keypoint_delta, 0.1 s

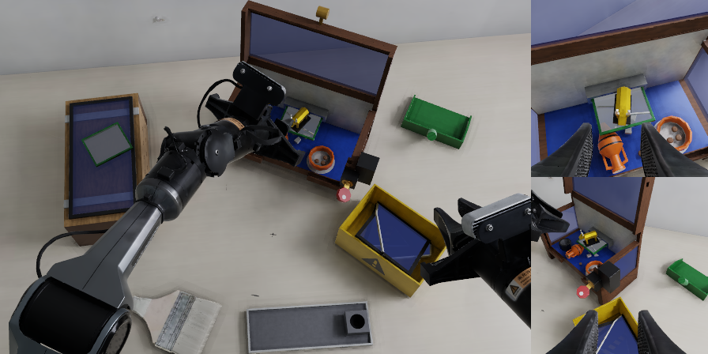R 231 680 289, -33 48 81, 93 1 37, 27. L 17 788 493, 47 63 62, 79 1 -61, 34. Camera 950, 0 89 45, 100 0 0

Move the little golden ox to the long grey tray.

R501497499496498500505498503 L513506516499502496508501493
